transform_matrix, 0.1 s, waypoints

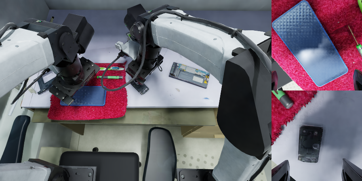R 337 -15 70, 3 12 -99, 78 -62 -5, 64. L 272 184 102, 8 14 -99, 85 -52 -1, 92. Camera 55 -3 569, 41 2 -91, 2 -100 -1
right matrix: 0.623 0.781 0.033 0.337 0.774 -0.622 0.119 -0.015 0.114 -0.048 -0.992 0.070; gripper: 0.064
left matrix: 0.516 0.853 0.080 0.272 0.841 -0.522 0.145 0.184 0.165 -0.007 -0.986 0.102; gripper: 0.092

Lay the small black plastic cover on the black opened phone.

right matrix: 0.728 0.685 -0.007 0.329 0.685 -0.728 0.001 -0.009 -0.005 -0.006 -1.000 0.062; gripper: 0.061
left matrix: 0.516 0.854 0.069 0.272 0.842 -0.520 0.143 0.184 0.158 -0.015 -0.987 0.102
